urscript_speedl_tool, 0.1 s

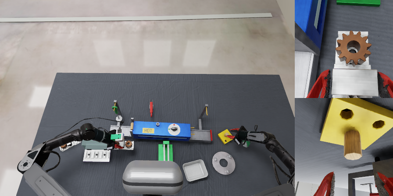R 485 1183 387, -44 82 37, -63 1 -77, 42. L -177 1101 308, 62 79 -3, -2 -2 -100, 44. Camera 1261, -2 88 48, 100 2 0

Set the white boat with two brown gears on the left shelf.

speedl(in_tool([0.000, 0.000, 0.000, 0.00, 0.00, 0.00]), a=5) # right
rq_move(135) # right
speedl(in_tool([-0.027, -0.050, -0.121, 0.33, 0.04, -0.41]), a=5) # left
rq_move(255) # left
